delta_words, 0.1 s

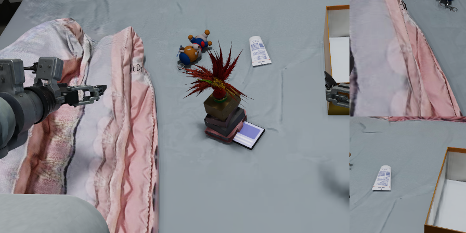R 204 574 539, -11 26 96, 99 -2 12, 101. L -340 579 610, 22 59 78, 96 -1 -27, 101. Camera 850, -18 76 63, 97 23 0

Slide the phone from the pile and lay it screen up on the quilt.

R left 2 down 3 tipaway 0 L right 3 down 1 near 1 cw 1
